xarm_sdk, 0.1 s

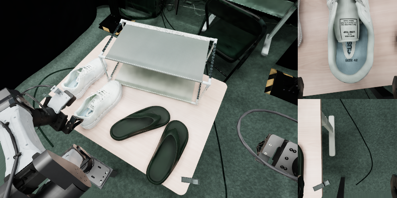R 275 -278 309, 45 -1 -89, -1 -100 0, 98. L 130 360 139, 55 -4 -83, -11 -99 -2, 98. Camera 66 -26 713, 41 23 -88, 49 -87 0
right.set_servo_cartesian([275.3, -278.5, 308.6, 179.7, -26.5, -0.4])
right.set_gripper_position(850)
left.set_servo_cartesian([129.6, 359.5, 138.5, -178.5, -33.7, -7.3])
left.set_gripper_position(850)

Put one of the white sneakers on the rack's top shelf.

left.set_servo_cartesian([129.7, 354.4, 139.2, -180.2, -34.4, -6.2])
